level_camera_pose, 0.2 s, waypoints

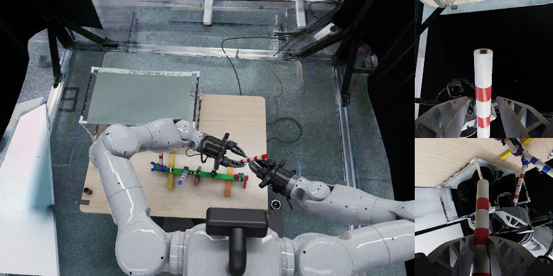R 164 1060 353, -75 28 59, -66 -31 -69, 16. L 135 1086 362, 91 29 -30, 30 4 95, 30. Camera 1304, 0 92 38, 100 0 0
R541765338425528559434469431016 L534772341591529470530504595030

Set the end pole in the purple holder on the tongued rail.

R541765338425528559434470431003 L530771342591529470530504595030
